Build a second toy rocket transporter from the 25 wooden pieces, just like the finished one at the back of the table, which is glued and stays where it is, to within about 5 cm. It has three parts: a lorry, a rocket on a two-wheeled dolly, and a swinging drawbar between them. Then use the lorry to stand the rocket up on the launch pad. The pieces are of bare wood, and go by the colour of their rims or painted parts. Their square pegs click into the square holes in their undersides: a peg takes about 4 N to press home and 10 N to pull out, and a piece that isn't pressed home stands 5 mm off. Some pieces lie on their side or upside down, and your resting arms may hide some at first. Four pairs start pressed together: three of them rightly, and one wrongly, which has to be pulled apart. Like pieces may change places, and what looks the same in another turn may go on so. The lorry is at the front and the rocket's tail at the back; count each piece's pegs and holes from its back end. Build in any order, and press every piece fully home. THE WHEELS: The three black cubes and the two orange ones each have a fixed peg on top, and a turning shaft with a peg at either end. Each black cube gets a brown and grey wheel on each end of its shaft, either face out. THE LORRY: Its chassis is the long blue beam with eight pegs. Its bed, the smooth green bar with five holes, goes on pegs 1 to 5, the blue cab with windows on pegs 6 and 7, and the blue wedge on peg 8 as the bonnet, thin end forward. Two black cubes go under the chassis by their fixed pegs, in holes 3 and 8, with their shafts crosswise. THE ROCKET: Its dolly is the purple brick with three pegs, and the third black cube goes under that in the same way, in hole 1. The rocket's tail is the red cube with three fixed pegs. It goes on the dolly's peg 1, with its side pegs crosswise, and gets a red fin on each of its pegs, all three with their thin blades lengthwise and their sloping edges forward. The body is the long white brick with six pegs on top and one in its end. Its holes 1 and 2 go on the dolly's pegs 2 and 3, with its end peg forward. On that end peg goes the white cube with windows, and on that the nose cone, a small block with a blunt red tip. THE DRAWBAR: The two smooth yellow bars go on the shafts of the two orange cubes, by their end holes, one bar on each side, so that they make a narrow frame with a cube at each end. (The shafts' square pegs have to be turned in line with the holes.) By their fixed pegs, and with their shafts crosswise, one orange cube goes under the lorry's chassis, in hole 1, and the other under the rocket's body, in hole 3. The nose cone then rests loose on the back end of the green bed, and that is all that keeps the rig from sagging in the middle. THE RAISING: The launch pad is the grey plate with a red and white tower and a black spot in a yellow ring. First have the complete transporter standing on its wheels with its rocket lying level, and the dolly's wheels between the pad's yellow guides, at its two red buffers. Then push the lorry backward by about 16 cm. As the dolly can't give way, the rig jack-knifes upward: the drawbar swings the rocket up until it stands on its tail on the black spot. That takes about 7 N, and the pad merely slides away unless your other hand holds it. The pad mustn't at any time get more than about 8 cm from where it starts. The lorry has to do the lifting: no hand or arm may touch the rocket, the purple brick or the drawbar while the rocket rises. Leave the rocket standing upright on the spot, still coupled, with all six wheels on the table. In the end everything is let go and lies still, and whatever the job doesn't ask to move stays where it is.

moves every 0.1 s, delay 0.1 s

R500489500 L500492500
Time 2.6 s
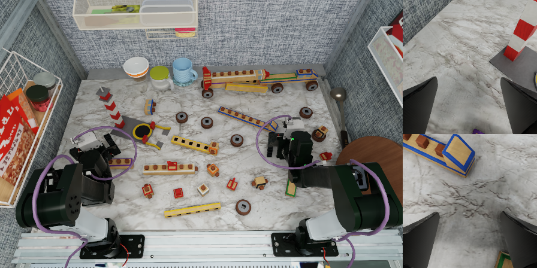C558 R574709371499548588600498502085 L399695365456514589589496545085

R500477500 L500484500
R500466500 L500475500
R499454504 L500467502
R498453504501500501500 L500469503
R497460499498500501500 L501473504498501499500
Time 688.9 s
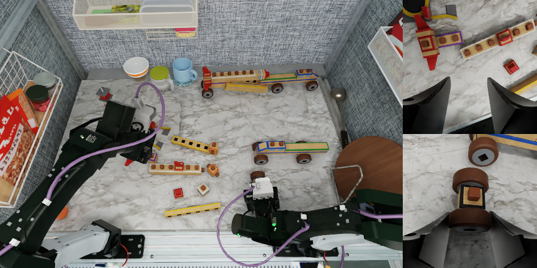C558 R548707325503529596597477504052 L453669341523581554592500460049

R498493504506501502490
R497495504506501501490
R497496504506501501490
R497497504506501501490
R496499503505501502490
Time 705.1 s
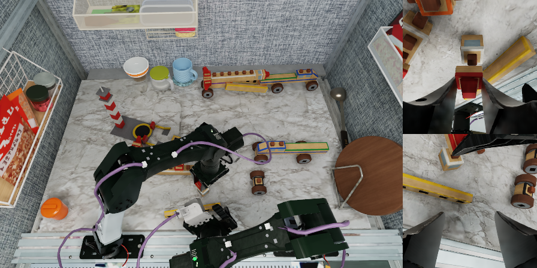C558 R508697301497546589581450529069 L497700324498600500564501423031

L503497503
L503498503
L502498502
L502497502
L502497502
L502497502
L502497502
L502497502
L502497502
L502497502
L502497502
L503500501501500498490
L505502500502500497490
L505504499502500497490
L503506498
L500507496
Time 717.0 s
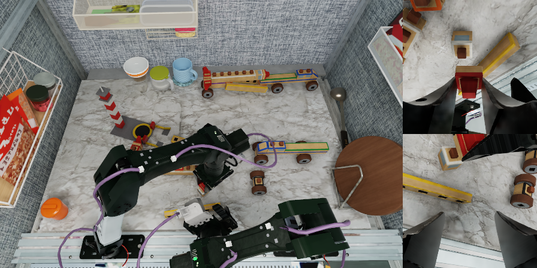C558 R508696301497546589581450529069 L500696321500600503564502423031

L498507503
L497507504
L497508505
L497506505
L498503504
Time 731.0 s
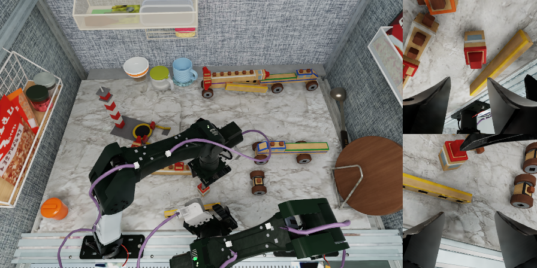C558 R508696301497546589581450529069 L496694327502600502556501417049

L471481528500530502500
L473481528500532501500
L475478528501533500500
L477478528501532500500
L479480525501529500500
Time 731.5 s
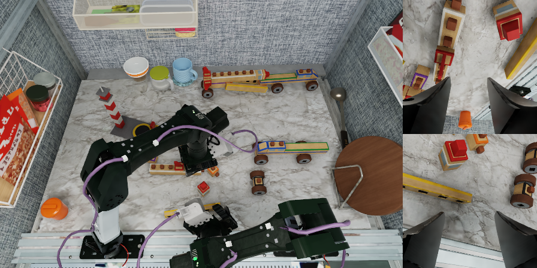C558 R508696301497546589581450529069 L486688336500600501529501404049

L483482521500525500500
L487491517500521500500
L490497514500517500500
L492502512500513499500
L494503509500510499500
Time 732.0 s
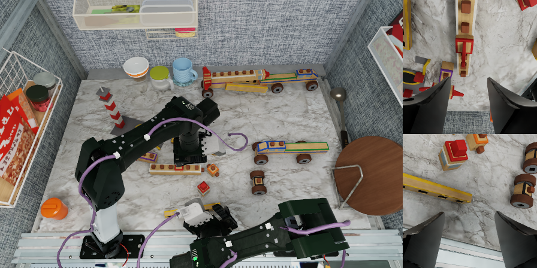C558 R508696301497546589581450529069 L480685342500600501505501400049

L496506506499506499500
L499508505500504499500
L501510505500503499500
L501512505
L501509505
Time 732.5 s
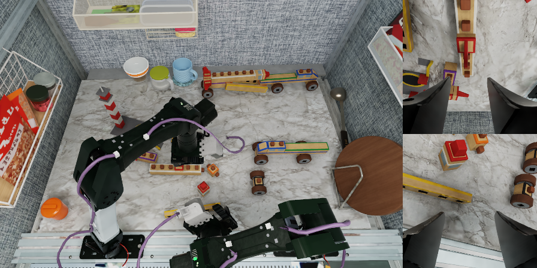C558 R508696301497546589581450529069 L479687342499600501500501400049

L501506505
L501504505
L501503505
L501503505
L500502504
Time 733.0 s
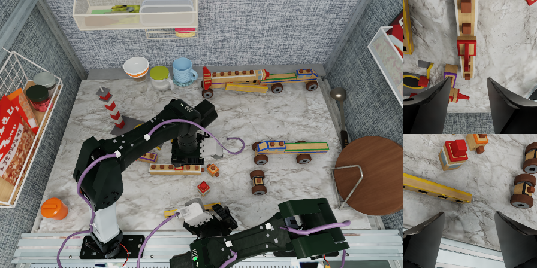C558 R508696301497546589581450529069 L479688342499600501500501400049

L500502504
L500502504
L500503504
L500502504
L500502504
L500502503
L500502503
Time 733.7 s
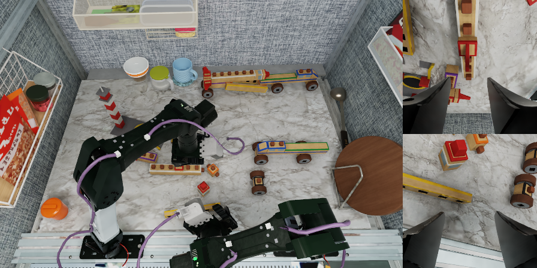C558 R508696301497546589581450529069 L479688343500600501499501400049

L500502503
L500502503
L500502503
L500502503
L501502502
L501502501
L502502500
L502502499
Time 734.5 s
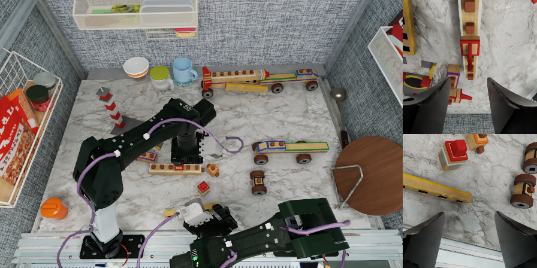C558 R508696301497546589581450529069 L478688344500600502498502400049

L501502499
L501502499
L502502499
L501502499
L501502499
L501502499
L502515499
L502526500
L502529499
L503528500
L505525502
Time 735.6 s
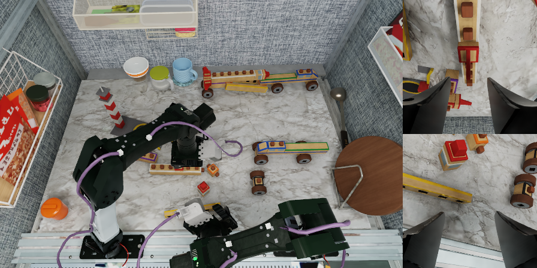C558 R508696301497546589581450529069 L478693343499600501498501400049

L504525502
L503524501
L503519501
L503518500
L502517500
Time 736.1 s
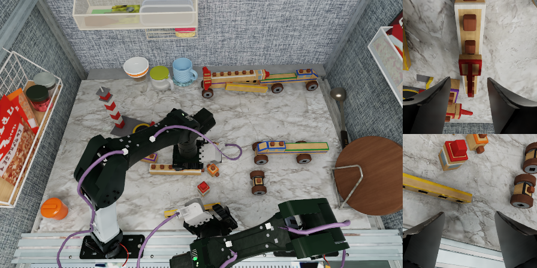C558 R508696301497546589581450529069 L479699344501600503498503400049

L501518498
L500519498
L500519498
L501516498
L500512498
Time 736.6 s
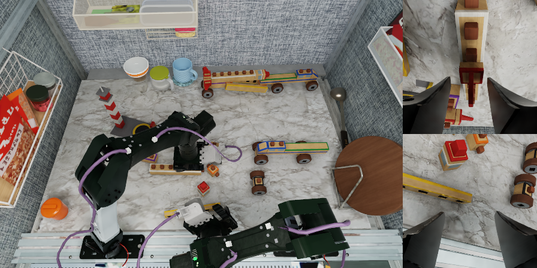C558 R508696301497546589581450529069 L479703344501600503498503400049

L500510498
L500509497
L500509497497500500500
L499509497497500501500
L499509497497500501500
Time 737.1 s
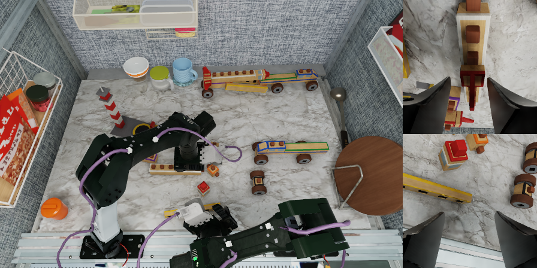C558 R508696301497546589581450529069 L479703345502600504498504400049

L499508496497500501500
L500508496497500501500
L500508496497500501500
L500508496497500501500
L500508496497500501500
L500508496497500501500
L500508496497500501500
L500506497
L500503498
hold
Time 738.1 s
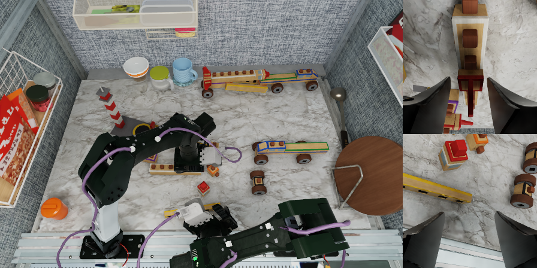C558 R508696301497546589581450529069 L479705344501600501498501400049

hold
hold
L500500499500500499460
L500500499500500500460
L500500499500500500461
L500500500500499500470
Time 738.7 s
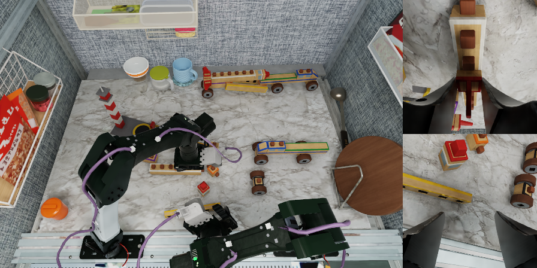C558 R508696301497546589581450529069 L479705344501600501498501400031

L500500500500499500470
L500500500500499500470
L500485500
L500470500501498500490
L502460500507493499490
L506451503514487497490
L506451502519482495490
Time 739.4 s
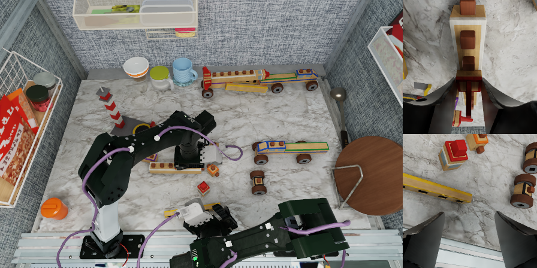C558 R508696301497546589581450529069 L479702344501600501500501400031

L507449503522479494490
L508452503524478492490
L506459505524476492490
R499503504499502508500 L506465506524475490490
R498505509499504516500 L505469507523475489490
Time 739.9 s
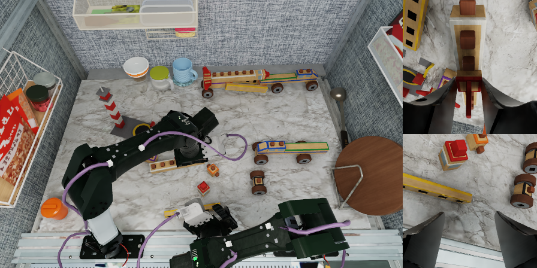C558 R508696301497546589582450529069 L482690343505598521521519404031

R497505513499506523500 L506470508523475487490
R494503515499507528500 L508469509524475485490
R490501517499508532500 L509470510524475483490
R489500517500508532500 L510470510524476482490
R488498518501508533500 L510470511523476480490
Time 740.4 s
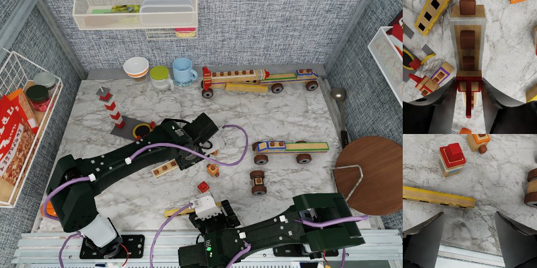C558 R509699305492548588592470525069 L483685342507591540545533417031

R488496518502508533500 L510470512523476479490
R488494519503509533500 L511470512523476478490
R489492520503509533500 L511470512523476477490
R490490520504510534500 L512470512522476475490
R492488520504510534500 L512470512522476474490
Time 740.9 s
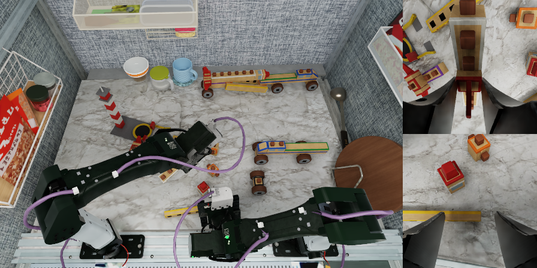C558 R509700310485545588599502516069 L484682342511582557568535436031

R493486520505510534500 L511469513522476472490
R493485521505510534500 L512469513521477471490
R495483522505510533500 L512468513521478470490
R496482522505510533500 L512467513520478470490
R497480521505511533500 L513466513520478469490
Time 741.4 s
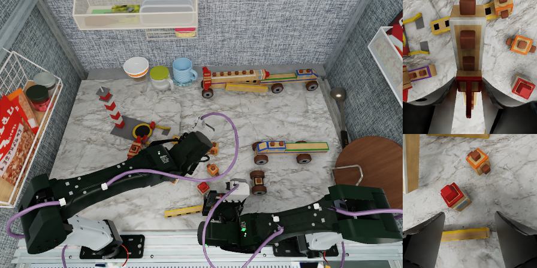C558 R509698317480537591594534506069 L486680342515570570586526457031

R499479520505511533500 L512466512520478468490
R501479520505511533500 L511466512519479467490
R503479520505511533500 L510465511519479466490
R505478520506510532500 L511464512518479465490
R505477519506510532500 L511463511518479464490
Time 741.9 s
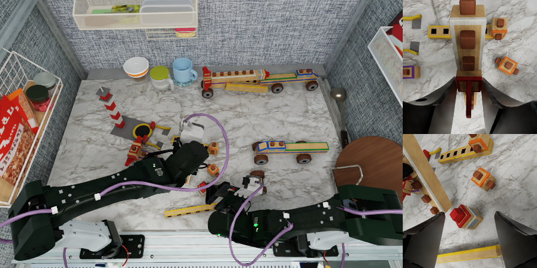C558 R511694323481527594578562498070 L488679343517556581597506475031

R507476517506510531500 L511464511517480464490
R507474517506510531500 L510464510516481463490
R509474516506510530500 L509463510516481462490
R511476516506509530500 L509463509516481462490
R513477515506509529500 L508463508515482461490
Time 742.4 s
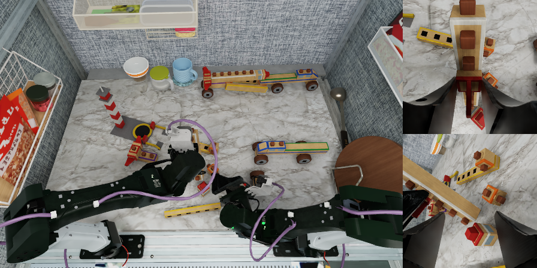C558 R514689328484517597556582495070 L491678343517543589598480491031

R513477514506509529500 L508464508515482461490
R513477513505508528500 L507464508514483460490
R514479512505508526500 L506464508514483459490
R515482510505507524500 L506465507513483459490
R514484509505506523500 L506467506513484459490
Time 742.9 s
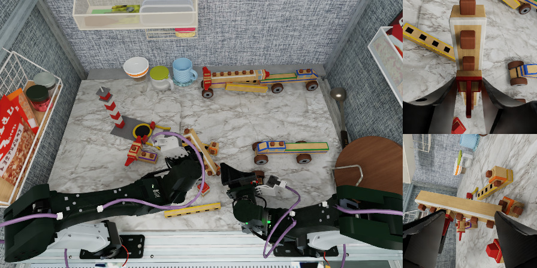C558 R519683333491507599530595496070 L493676344516530594587451501031

R513486508505505521500 L506470505512484459490
R512486508504505519500 L506475505511485460490
R511486507504504518500 L505476505510485460490
R510487506504504516500 L504476504510486459490
R504491508503503513500 L503476503509486459490
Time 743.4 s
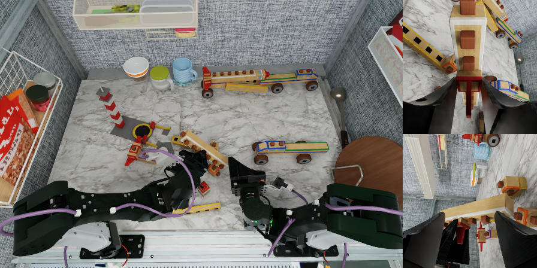C558 R524679336497502600511599498070 L496676344512518598566425505031

R499493511503502510500 L502477502509487459490
R492493514502501508500 L502478502509488460490
R486492516502499507500 L501479502508489461490
R483489512502498507500 L499479501507490468490
R485490507502496506500 L498478500507491469490
